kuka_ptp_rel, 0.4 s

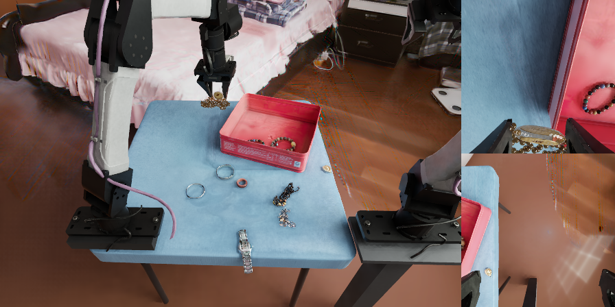R joints -13 75 92 -79 -6 -12, 280 -357 323, 47 0 -88, 0 -100 0, 90. L joints -30 118 103 -71 -1 -20, 362 107 142, 8 -2 -100, -18 -98 1, 38. Camera -322 33 562, 72 5 -69, 4 -100 -3

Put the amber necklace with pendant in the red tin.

L: PTP_REL {A1 -8.08, A2 14.89, A3 17.97, A4 3.48, A5 -2.22, A6 -3.34}
L: GRIP(0.0)
